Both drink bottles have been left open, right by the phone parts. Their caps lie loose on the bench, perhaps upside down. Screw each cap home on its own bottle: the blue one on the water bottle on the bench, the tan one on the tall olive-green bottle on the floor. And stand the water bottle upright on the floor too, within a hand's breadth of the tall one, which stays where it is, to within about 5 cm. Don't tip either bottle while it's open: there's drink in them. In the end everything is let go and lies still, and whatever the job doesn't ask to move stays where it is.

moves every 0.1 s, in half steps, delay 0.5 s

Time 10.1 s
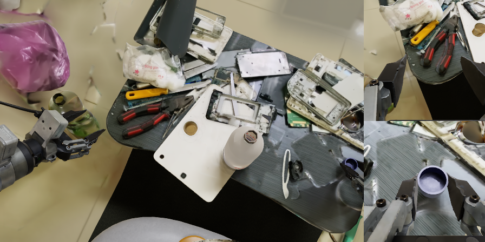C572 R598724299468567567594515530031e616651162 L454700317557561554570498429061e381647191

R403434556498508549490e493540542 L550464517496530495500e470442618
R407442555493508547490 L558470516497528492500
R400442555494506551490 L564470521498526488500
R398444556494504551490e486546558 L574474526497522484500
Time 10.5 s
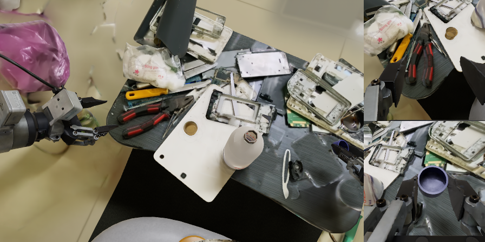C572 R584708306455555570586548518031e615654164 L464693318570564533545496411060e367638215

R404452554491502549490e490538563 L582478531498520482500
R415458550489502544490 L580486532501516483500
R424466545489500537490 L572492533502510482500
R425464547492500539490e491524560 L584494531502508476500
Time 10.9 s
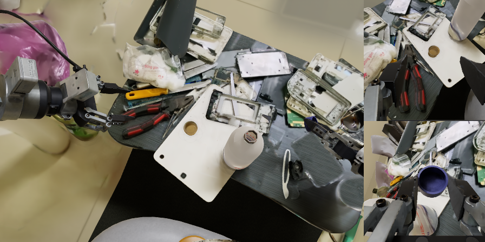C572 R565697317443540572564576509031e611666172 L477685320579560515524492403060e362628239

R422466550491500541490e496516563 L596498533503506472500
R448480533492498526490 L589506527506502473500
R474488517496498512490 L579510520507500472500
R495490510e526478514 L556510509505498477500
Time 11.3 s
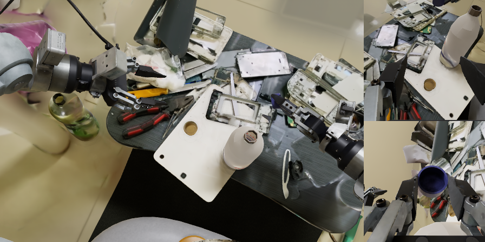C572 R545689326433524570535594501031e607675184 L494679326588547503509490401060e367613266

R499492504e535468511 L536512507503498484500
R505494503 L516508503502498493500
R503494501 L505504503e498514501
R503492503 Le494510496
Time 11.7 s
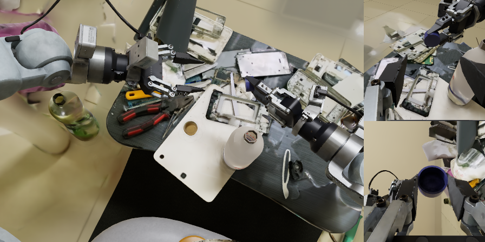C572 R532685333428513568513599495031e606679193 L513677331596527502504494400060e380602289

R503492503
R503492503
R501494502
R501496502
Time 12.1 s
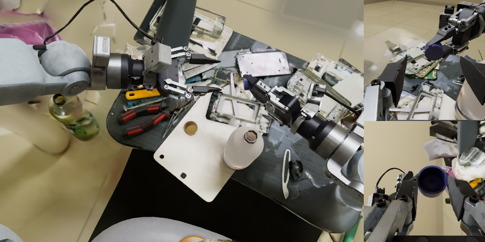C572 R532685334428513568512599494031e609675195 L520678332598518504504496400060e387605297

hold
hold
hold
hold
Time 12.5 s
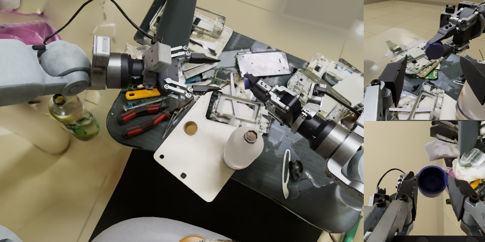C572 R532684334428513568512599494031e609675195 L520678333598518504505496400060e386606297

L518510496
L535520490
L545520491
L546514499e525526525
L544508504e519530519
L538508506
L529506505
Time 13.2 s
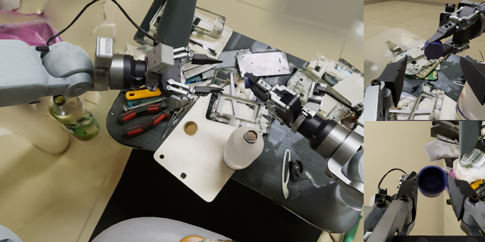C572 R532684334428512568512599495031e609675195 L522679332598518504505496400060e388607298

L520506504
L508504506
L501502504e497514499
L500502506e494512496
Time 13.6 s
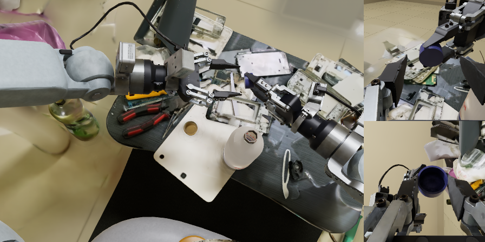C572 R532684334428512568512599495031e609675195 L531682331598518503504495400060e393610303

L497502505
L499502504
L499502503
hold
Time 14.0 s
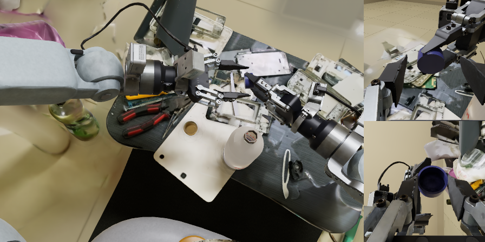C572 R532684334428512568512599495031e609675195 L535682331598518503504496400060e396611305

L499500503499500498460
L499500503499500498460
L501502502500500500461
L500498500500500500480
L500498500500500500482
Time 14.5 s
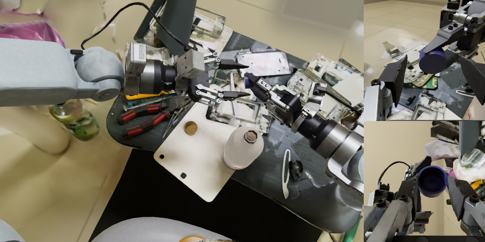C572 R532684334428512568512599495031e609675195 L535682331598518504504495400060e395612305

L500498500500500500482
L500498500500500500482
hold
hold
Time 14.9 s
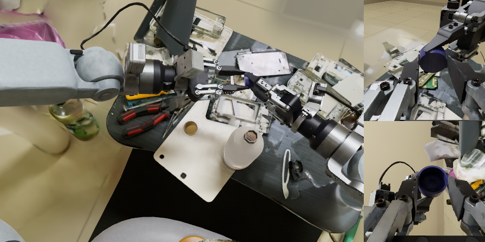C572 R532684334428512568512599495031e609675195 L535683331598517503504495400031e395613305

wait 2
R499500498500500500540
R499500498500500500540
R500500500500500500540
R500500500500500500538
R500500500500500500525
R500500500500500500515
R500500500500500500505
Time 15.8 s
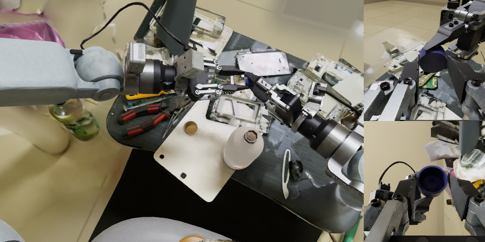C572 R532684334428512568512599495045e609675195 L535682331598518503504495400031e395612305

hold
hold
hold
hold
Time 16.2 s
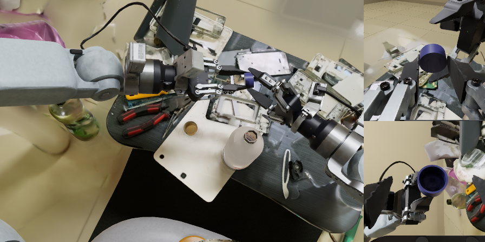C572 R532684334428512568512599495090e610675195 L535682331598518503504495400031e395612305

hold
R516498484503498497500 L478498499505500503490
R532496470504498494500 L455494498511500507490
R543496464514492478500e550436474 L445492500533502523490
R542496462525486466500e560424484 L449490498553504537490
R543504464527484461500 L466464494558508540490
R538514462528482463500 L479452488554512541490
R538516464528482465500e537436490 L494442487552518541490
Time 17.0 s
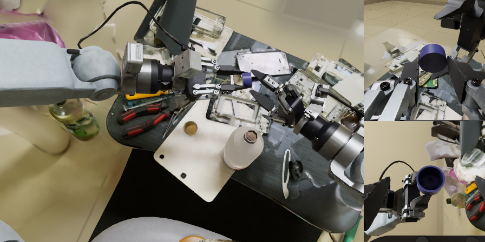C572 R534683332428512568513599496092e611673194 L532682331598519504504498400031e392611303

R543520466526482466500e537430492 L499442485550522542490e497460484
R540524463528482463500 L511444482551526544490e516450505
R534524463528482465500 L518448477549528545490
R526524459527480468500 L524462464544532548490
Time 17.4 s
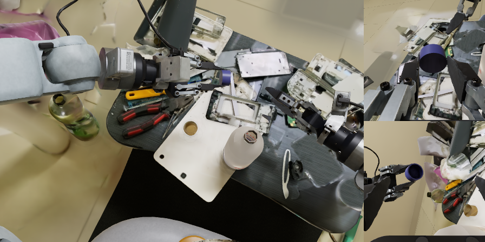C572 R543683325425518563535592516092e620661189 L522680332590542511496533406031e383603293

R523524456528478470500 L526476457542534549490
R518524454530478469500 L529490454538538550490
R514526453530478469500 L527498455534538552490
R504526448528476471500 L526502459533540552490
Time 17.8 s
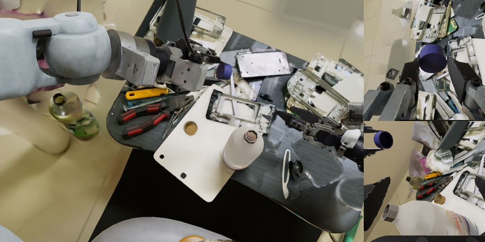C572 R550687317422525557553575540092e626650187 L521670330575564518467559426031e384593291

R499526448529476473500 L527504461528542552490
R497528446531474473500 L528506463522544552490
R497530446529472473500 L531506466520544552490
R492528458526476478500 L529506473515538545490
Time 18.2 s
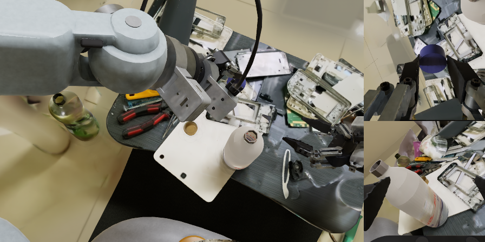C572 R555691309420532551560549563092e628643184 L526667321552582522430557456031e403573297

R488528470521480482500 L528504476511534539490
R484522484514486487500 L519502487507524527490e571506505
R484512495510490492500 L516500492504516518490e544520517
R488502502508494497500 L509504495501508508490
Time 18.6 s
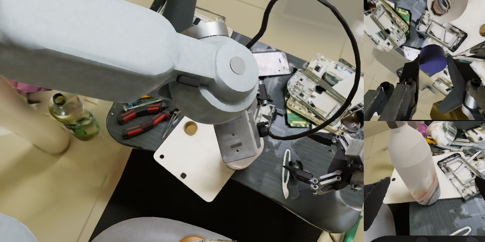C572 R555697299419538544554520582092e629638181 L530669311525593525405529491031e432555298

R494498502 L508500499
hold
hold
hold
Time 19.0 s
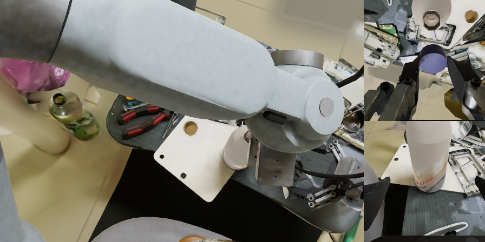C572 R553702294418542539544502590092e629637180 L534670306507596528401503513031e452550296

R491506505
R481512513
R467520520
R460524524497502499500
R453524524
R451520523
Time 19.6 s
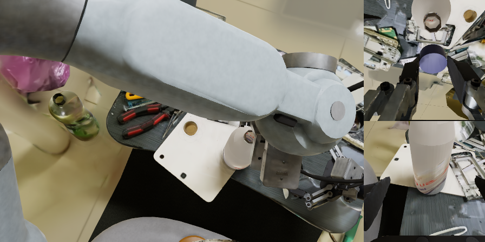C572 R552702294418542538542500591092e629639181 L535670306506596528401501516031e455552297

R450520521
R451522523
R458520520
R465518516
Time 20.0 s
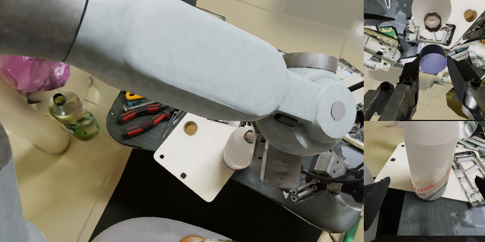C572 R546707298418543538543500590092e627646185 L535670306506596529401501516031e455552297

R477514512e485530511
R482510510e486526509
R491504505
hold
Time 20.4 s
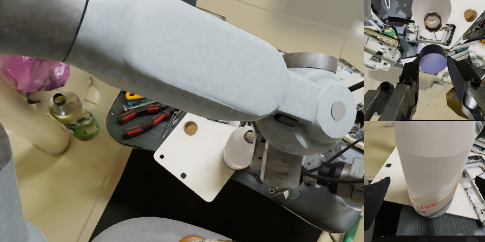C572 R536711302418543538542500591092e624654189 L535670306506596529401501516031e455552297

hold
hold
R502502499500500500466
R502500499500500500466
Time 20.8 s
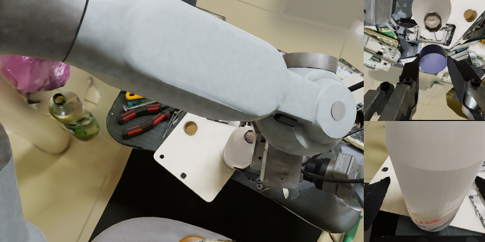C572 R531713304418543538542500591092e622659192 L535670306506596529401501516031e455552297

R501500502500500500473
R500500500500500500485
R500500500500500500485
R500500500500500500485
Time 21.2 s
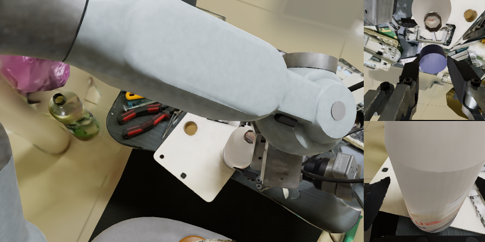C572 R531713304418543538542500591089e622660192 L535670306506596529401501516031e455552297

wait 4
L496528482
L494556464
L489560468e522540535
L492544488e509546539
L496530495
L499524496
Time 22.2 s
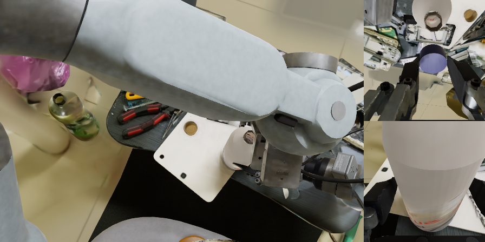C572 R531713304418543538542500591074e622660192 L535671306506596529401502515031e455552298

L500520500e502532525
L501516504e499538528
L501508502
L498506501
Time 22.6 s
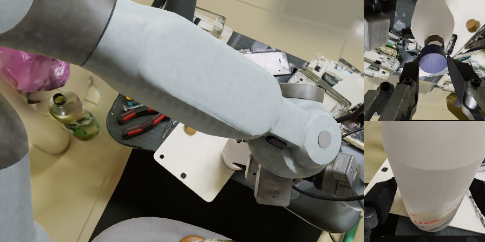C572 R531713304418543538543500591074e622660192 L534680302506596529401501516031e459558303

L498506501
L498506501
L498506501
L498506501
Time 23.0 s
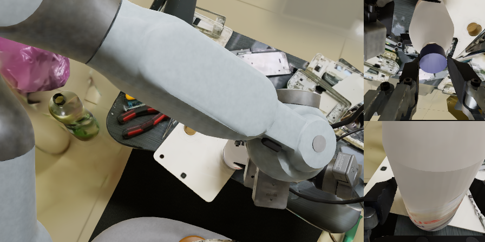C572 R532714305418543539543500590075e622660192 L534683301506596529401501516031e459563306

L498506501
L498506501
L498506501
L496506501
L496506501
L498506501
L498506501
L498506501499518503490
L499508503499536503490
L497508503500560500490e448516515
L496510501500576500490e432522519
R497498499 L496508499497578499490
R496498499 L495508497498578501490
R495498497 L493508498498578501490
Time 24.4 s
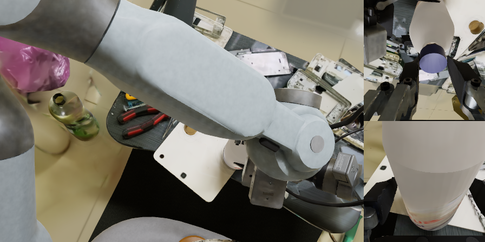C572 R532714305418543539543500590075e622659192 L535683301507596528403500525031e457564307

R495498497 L495508497498580501490
R495498497 L495508497496570501490
R495498497 L497506497496560501490
R495498497 L497506497496532501490e492496496
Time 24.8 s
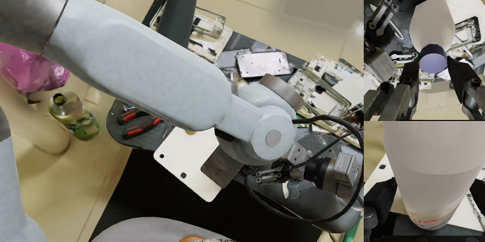C572 R532714305419543539543500590075e622659192 L535684302521596520431500573031e445567309

R496498499 L495506497498506501490e503490495
R496498499 L495506497
R496498499 L495506497
R496498499 L495506497
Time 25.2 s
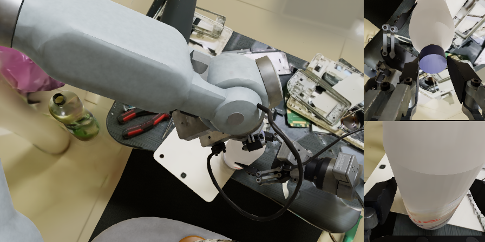C572 R532714305419543539543500590075e622659192 L535684302528596506481499598031e434573312

R496498499 L495506497
R496498499 L495506497
R496498499 L495506497
R496498499 L495506497
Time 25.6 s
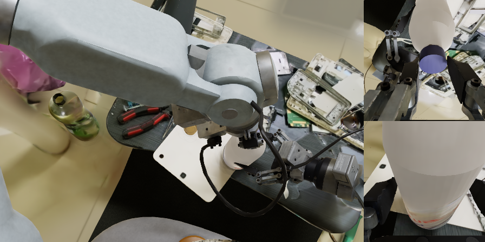C572 R532714305419543539543500590075e622659192 L535684302529596503490500599031e433573311

R496498499 L495506497
R496498499 L495506497
R496498499 L495506497
R496498499 L495506497
R496498499 L495508497498520501490
R496498499 L493508498498540501490
R496498499 L491510499499562503490e513476489
L491512499499582503490e528472488
L494510500499590503490
L492506501499594504490
R501500504 L492504503499588504490e561482494
R504500505 L494506502499586503490e561492498
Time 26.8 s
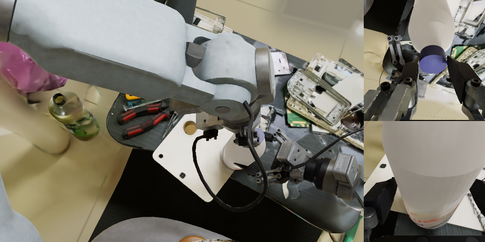C572 R532714304418543538543500591075e622659192 L535684302529596497511500599031e434571310

R506500504 L494506502499586503490
R506500504 L496504501499586503490
R506500504 L497504499499578503490
R506500504 L497504497499570503490
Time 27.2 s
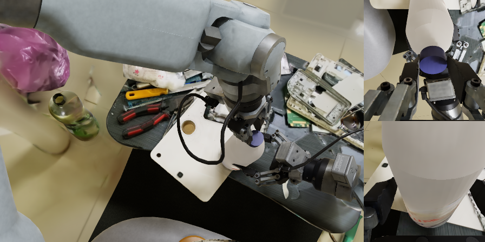C572 R531714304418543538542500591074e622660192 L535685301521596480570500572031e441567309

R506500504 L499504496498538501490e515526514
R506500504 L498504494498510501490e498518511
R506500504 L496504495
R505500503 L496502495
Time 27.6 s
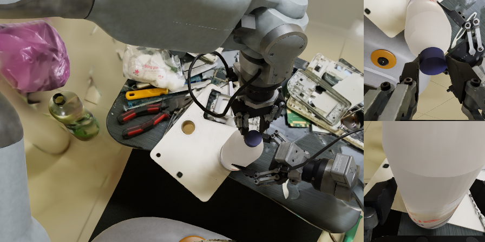C572 R530713304418543538542501591074e621660192 L534685302505596472599500517030e452568310

R503500503 L496504493
L494504494
L494504494
L496502493
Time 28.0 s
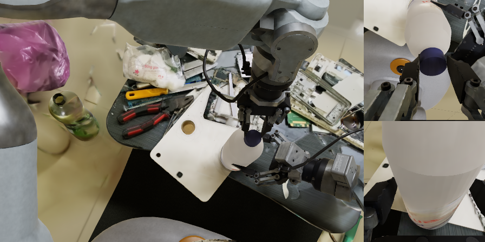C572 R531714304418543538542501591074e621660192 L535685302498596472600500493030e456571311

L496502493
L496502495
L496502493
L496502493
L496502495
L497502499501500502519
L501500502501500502519
L501500502499502503515
R493502492 L504498505500500500506e496510506
R492502490 L503498503501472497500e472506505
R495502491 L502496499501446497500
R496502495 L497496499502418499500
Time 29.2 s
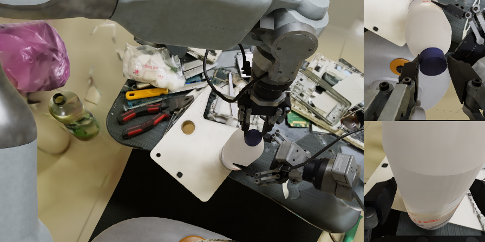C572 R531713305418543539543500590074e622660192 L535686302497596472600501493037e456571312

L501496502502396499500
L494496502502402499500
L494496500501416502500
L497494497500454500500
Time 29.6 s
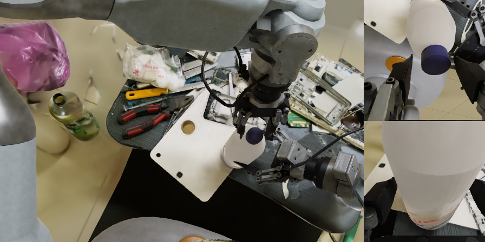C572 R532713305418543539543500590074e622660192 L535686302501596471600501507048e454572312

L500494500502490499500e494492494
L501496504e503488495
L503496508
L503496508
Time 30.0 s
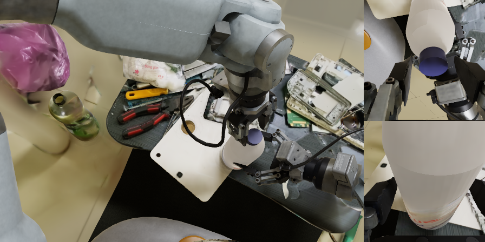C572 R531713305418543538543500590074e622660192 L535686302519596479572501570048e442571311

L504496507
L503496508
L502496506
L501498504
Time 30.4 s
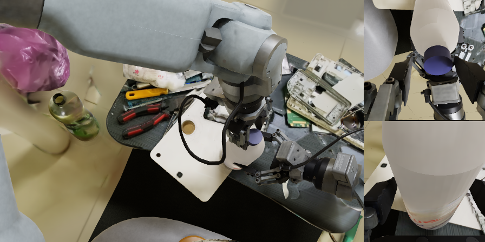C572 R531713304418543538543500591074e622660192 L534686301521596481563502577048e439570311

hold
hold
L500500500500500500464
L500500500500500500464
L500500500500500500473
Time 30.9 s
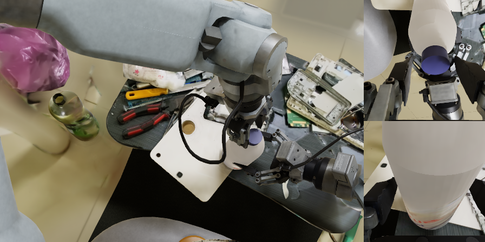C572 R531714305418543538543500591074e622660192 L534686301521596482563501578048e439570311

L499500498500500500482
L499500498500500500482
L499500498500500500482
hold
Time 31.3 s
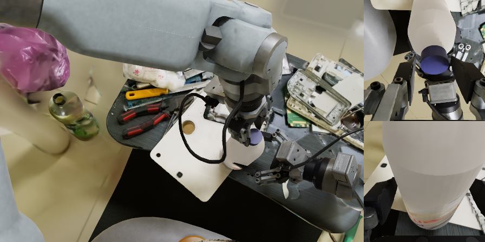C572 R531713304418543538542500591074e622660192 L534686302521596482563501578035e439570311

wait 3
L499502498497520499490
L499506496497540499490
L499508496498562501490
L497510492498578501490
L496510495499584503490
L496508495499584503490
L496508493499584503490
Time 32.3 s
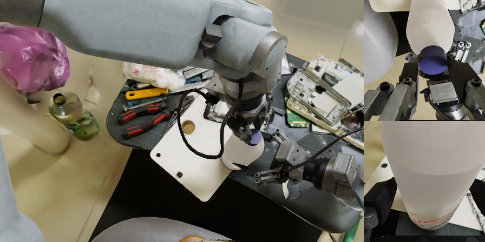C572 R531713304418543538542500591074e622660192 L534686302521596480570500571031e440570311

L495508491499586503490
R503498503 L496506489499576503484
R504498505 L496506487497568503486e534538514
R507498508 L496508487496538501489e515532514
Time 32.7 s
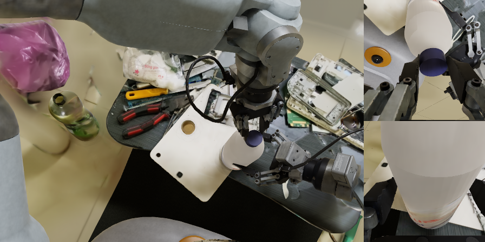C572 R531714304418543538542500591075e622660192 L535686302507596472597499523031e450571312

R510498511 L499508485496510501490
R510498511 L497506486496502501492
R510498511 L497506486496502501492
R510498511 L496506487496502501492
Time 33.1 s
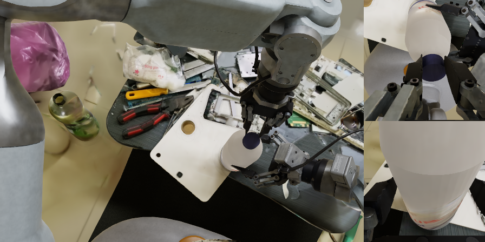C572 R530714303417543537541501591075e621660192 L535686303491596475594500466023e459574313

R510498511 L496506487
R510498511 L497506486
R510498511 L497506486
R510498511 L496506487
R510498511 L496506487
R510498511 L497506486
R510498511 L497506486
R510498511 L496506487
R510498511 L497500491496502501530
R510498511 L498496494496502501530
R510498511 L498494494498502501525
L499494498500500500509e492512507
L500496500502470499500e474504505
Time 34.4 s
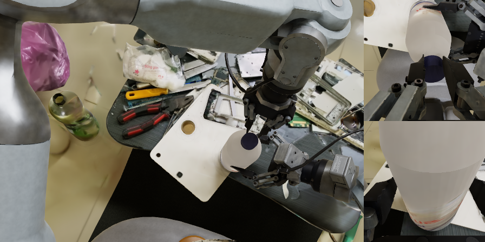C572 R530714303417543537541501591075e621660192 L535686303488596475590500457020e460577314

L500500500506442498500
L496500501506432500500
L497500499506434500500
L496502501504456501500
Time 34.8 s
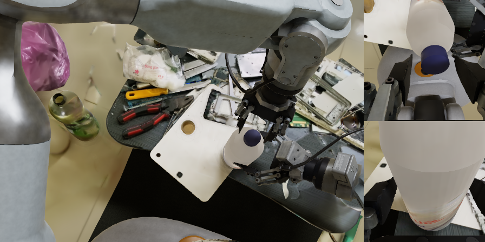C572 R531714305418543539543500590075e622660192 L534685301487596474590500456049e460577314

L496502499503478501500
L498502501500492500500
hold
hold
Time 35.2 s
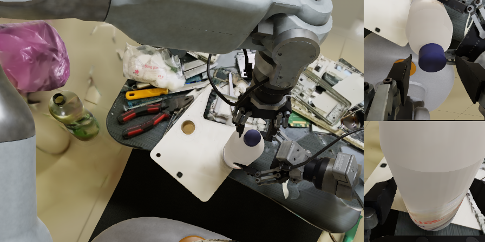C572 R531714305418543538543500590075e622660192 L535685301499597474600500496050e453575314

hold
hold
L501500502500500500462
L501500502500500500462
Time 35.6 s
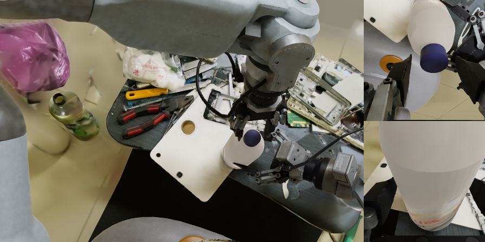C572 R531713305418543538543500590075e622660192 L534685301502597475599501511050e450574313

L501500502502500499471
L501500502500500500482
L500500500500500500482
L500500500500500500482
hold
